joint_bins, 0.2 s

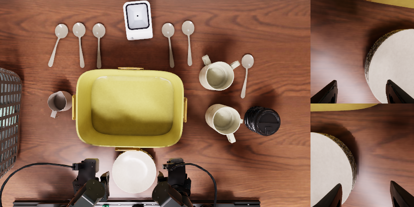R joints 44 59 36 -45 2 43, 164 -103 110, 28 22 -94, 4 -98 -21, 48. L joints -40 57 37 -50 1 -43, 160 113 115, 25 -21 -95, 3 -97 22, 48. Camera 458 -52 1018, -7 -1 -100, 1 -100 1

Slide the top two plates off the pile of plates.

128 142 119 146 116 128 127 127 142 118 145 141 130 127
